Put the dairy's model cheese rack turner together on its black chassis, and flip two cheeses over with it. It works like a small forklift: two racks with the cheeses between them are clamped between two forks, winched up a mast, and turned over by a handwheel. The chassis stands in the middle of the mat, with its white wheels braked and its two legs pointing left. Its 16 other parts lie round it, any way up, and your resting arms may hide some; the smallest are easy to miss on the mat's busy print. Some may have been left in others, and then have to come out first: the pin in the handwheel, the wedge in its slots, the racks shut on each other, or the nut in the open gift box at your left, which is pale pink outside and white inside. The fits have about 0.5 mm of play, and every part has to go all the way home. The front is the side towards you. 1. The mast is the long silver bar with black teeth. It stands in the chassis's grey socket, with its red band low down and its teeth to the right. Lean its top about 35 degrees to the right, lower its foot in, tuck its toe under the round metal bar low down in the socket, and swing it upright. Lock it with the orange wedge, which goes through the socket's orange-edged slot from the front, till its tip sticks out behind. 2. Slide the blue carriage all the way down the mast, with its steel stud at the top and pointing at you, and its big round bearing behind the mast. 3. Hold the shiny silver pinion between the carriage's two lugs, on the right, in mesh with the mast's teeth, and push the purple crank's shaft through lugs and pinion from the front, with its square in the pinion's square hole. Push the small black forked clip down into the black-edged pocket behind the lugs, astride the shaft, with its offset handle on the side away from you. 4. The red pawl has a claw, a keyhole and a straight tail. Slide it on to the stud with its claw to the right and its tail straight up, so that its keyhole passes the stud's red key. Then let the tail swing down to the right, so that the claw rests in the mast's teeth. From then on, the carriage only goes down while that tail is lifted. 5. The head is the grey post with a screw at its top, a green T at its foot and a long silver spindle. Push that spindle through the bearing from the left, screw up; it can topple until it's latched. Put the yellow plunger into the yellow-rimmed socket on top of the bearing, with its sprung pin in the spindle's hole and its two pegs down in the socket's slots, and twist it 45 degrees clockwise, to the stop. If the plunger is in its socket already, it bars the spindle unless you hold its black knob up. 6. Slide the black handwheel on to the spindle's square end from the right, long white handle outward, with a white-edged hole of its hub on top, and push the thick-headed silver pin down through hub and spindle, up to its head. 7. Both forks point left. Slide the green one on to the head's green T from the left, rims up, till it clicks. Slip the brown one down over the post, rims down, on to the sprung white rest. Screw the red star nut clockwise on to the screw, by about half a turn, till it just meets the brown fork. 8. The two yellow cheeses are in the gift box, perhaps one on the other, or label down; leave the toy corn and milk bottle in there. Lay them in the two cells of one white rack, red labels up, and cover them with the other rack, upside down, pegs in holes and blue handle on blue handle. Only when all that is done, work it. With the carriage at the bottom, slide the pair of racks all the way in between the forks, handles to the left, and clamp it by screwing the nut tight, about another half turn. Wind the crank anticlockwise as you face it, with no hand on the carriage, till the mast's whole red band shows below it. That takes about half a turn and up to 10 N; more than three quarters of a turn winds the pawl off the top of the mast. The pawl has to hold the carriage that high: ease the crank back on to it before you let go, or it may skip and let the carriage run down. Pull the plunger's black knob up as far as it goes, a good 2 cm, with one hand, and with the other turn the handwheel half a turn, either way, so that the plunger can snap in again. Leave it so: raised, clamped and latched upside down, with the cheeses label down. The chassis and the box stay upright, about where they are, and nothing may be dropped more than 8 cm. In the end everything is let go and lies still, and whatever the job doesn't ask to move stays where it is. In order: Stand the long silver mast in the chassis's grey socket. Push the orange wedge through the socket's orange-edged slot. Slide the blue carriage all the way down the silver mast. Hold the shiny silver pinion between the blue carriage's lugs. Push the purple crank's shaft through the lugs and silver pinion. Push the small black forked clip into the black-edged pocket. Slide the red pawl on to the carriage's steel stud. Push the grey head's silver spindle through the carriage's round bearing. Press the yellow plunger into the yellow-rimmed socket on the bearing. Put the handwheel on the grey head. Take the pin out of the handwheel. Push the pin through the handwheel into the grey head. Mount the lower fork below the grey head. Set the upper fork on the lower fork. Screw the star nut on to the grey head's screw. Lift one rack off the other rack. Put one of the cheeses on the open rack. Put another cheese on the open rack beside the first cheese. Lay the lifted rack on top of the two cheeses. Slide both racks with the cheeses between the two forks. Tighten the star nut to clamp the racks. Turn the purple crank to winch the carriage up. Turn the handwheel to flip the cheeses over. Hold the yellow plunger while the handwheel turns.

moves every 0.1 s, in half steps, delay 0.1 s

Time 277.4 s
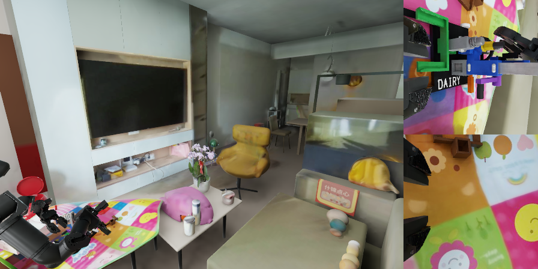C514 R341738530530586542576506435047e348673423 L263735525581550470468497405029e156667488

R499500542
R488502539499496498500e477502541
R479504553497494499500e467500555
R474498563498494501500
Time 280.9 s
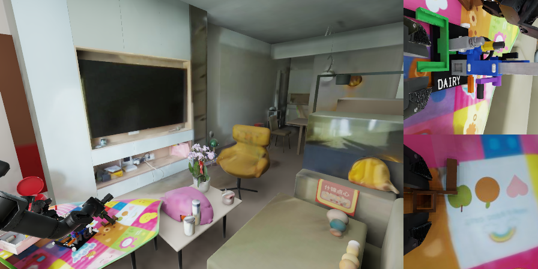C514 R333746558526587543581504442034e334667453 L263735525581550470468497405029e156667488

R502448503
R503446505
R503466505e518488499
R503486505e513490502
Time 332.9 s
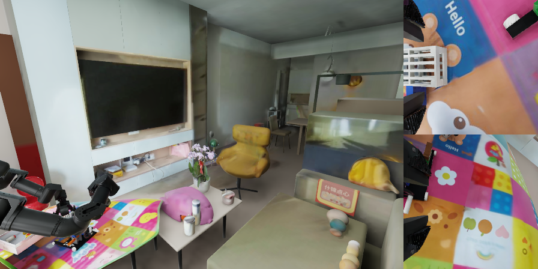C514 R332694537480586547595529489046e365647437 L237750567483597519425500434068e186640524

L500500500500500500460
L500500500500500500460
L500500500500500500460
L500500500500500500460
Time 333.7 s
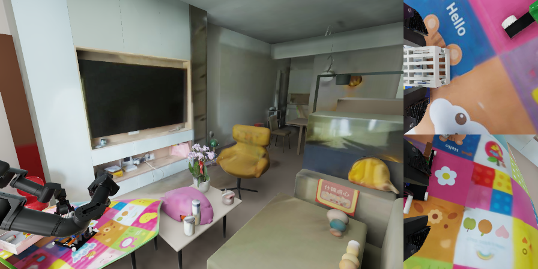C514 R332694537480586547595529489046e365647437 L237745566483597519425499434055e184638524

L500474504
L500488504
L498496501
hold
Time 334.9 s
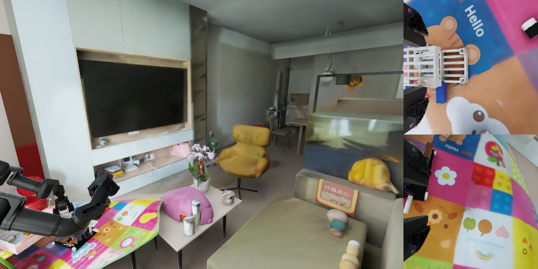C514 R332694537480586547595529489046e365647437 L230744572485597517425501434055e179635524

L441510534
L443510533496498498490
L448510525
L452508520
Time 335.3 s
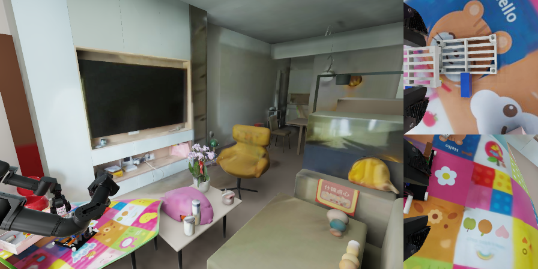C514 R332694537480586547595529489046e365647437 L219745579487598515425500434055e174634522

L457510513
L470508508e486510492
L478512506
L485516502
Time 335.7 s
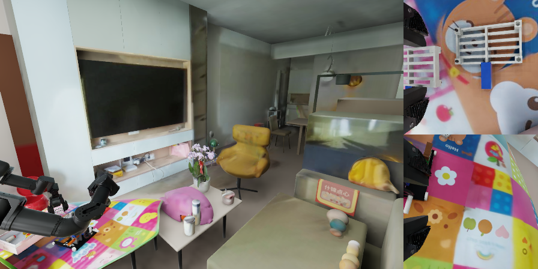C514 R332694537480586547595529489046e365647437 L212747581487598515425500434055e171635521

L485516502497500499490
L488512500
L496512500
L502514496
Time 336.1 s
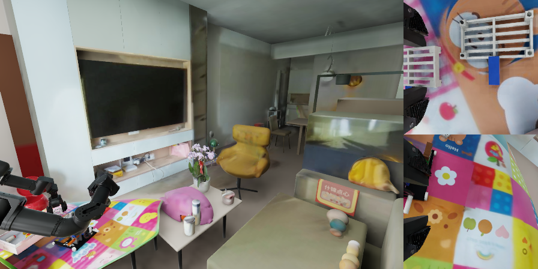C514 R332694537480586547595529489046e365647437 L209749582487598514425500434056e171636521

L504516495
L504516495
L503516494
L503512494
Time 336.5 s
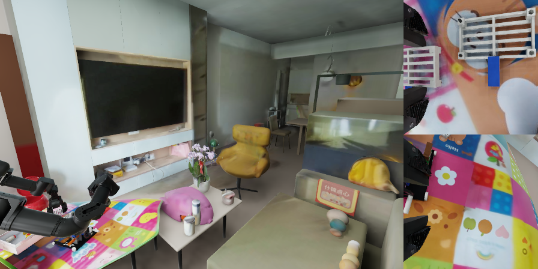C514 R332694537480586547595529489046e365647437 L209751582487598514425500434056e172637521

L502508495
L502506496
L502504496
L504504495
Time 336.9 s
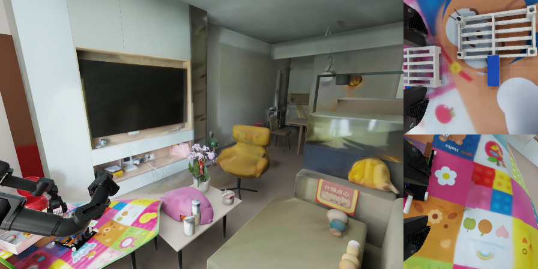C514 R332694537480586547595529489046e365647437 L209751582487598514425500434056e172637521

L504504495
L502504496
hold
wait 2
L500500500500500500514
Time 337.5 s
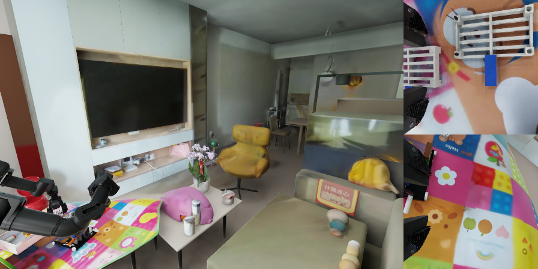C514 R332694537480586547595529489046e365647437 L210752582487598514425500434056e172637521

L500500500500500500513
L500500500500500500511
L500500500500500500506
hold
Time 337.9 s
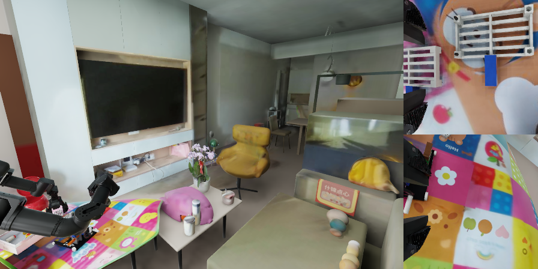C514 R332694537480586547595529489046e365647437 L210752582487598514425500434067e172637521

hold
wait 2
L502486499
L504470495
L503460498
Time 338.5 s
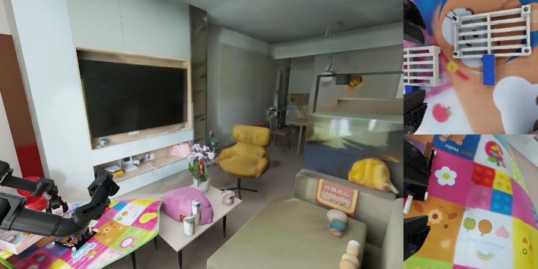C514 R332694537480586547595529489046e365647437 L210750581487598513425499434067e171636521

L504458500
L502474503
L500488504
L498496504
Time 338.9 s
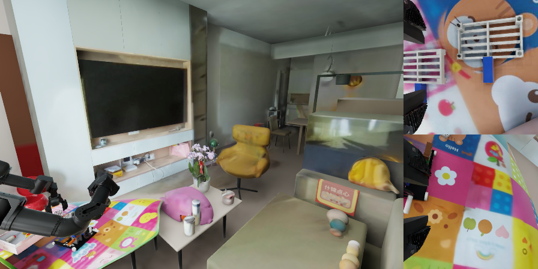C514 R332694537480586547595529489046e365647437 L211745580488598513425500434067e169634520

L498496504
L498496504
L499496503
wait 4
L497474467497494499485
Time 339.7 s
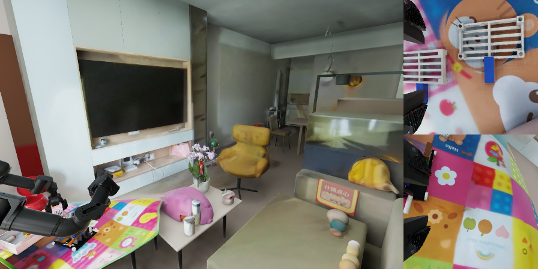C514 R332694537480586547595529489046e365647437 L211745581487598514425500434067e167633520

L494448432492488498485
L497450426491488496487
L497462435494490497494
L498472439494492497500
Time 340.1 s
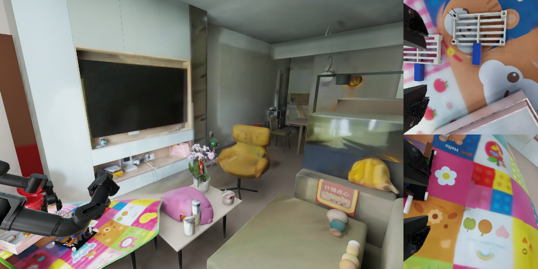C514 R332694537480586547595529489046e365647437 L209735567487599508431497428053e159629516

L495480438495492496500
L494486432495492496500
L493490431494494497500
L494496428494496494500e464506470
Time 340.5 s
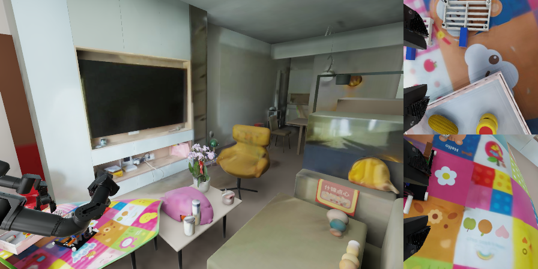C514 R332694537480586547595529489046e365647437 L208732554490599504435496424053e152628511

L493500426494496494500e462506466
L491502427495496496500
L495506430497498495500
L496510429497500495500
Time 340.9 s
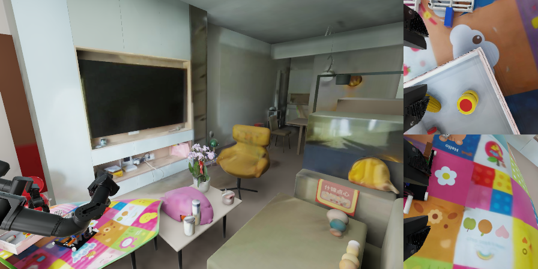C514 R332694537480586547595529489046e365647437 L207731541494600502437498423053e146628506

L493512431496502498500
L496508456
L496510465498502497500
L497512467
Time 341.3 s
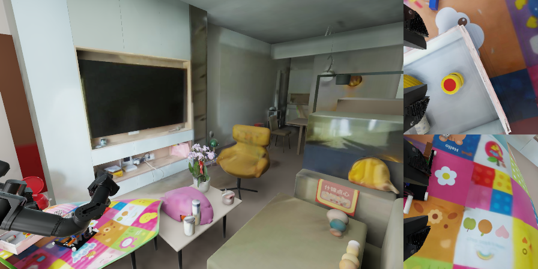C514 R332694537480586547595529489046e365647437 L206733531497600501436498423053e142627502

L495512464
L498510469
L498508476499502498500
L498508480
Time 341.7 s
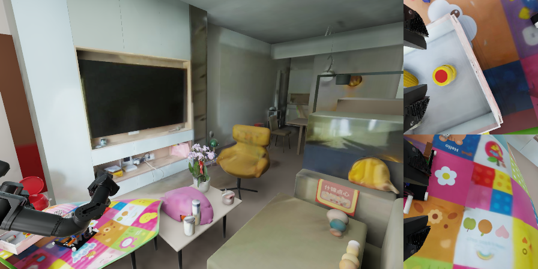C514 R332694537480586547595529489046e365647437 L206734525497600500435499424053e141628500

L497506483
L498506485
L498506485499500498500
L499506487
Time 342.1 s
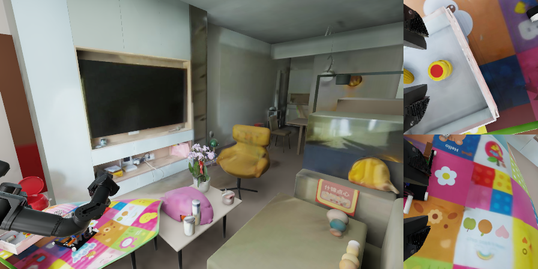C514 R332694537480586547595529489046e365647437 L206735523498600501435499424053e140628499

L498506485
L499504489
L499504494
L498502497
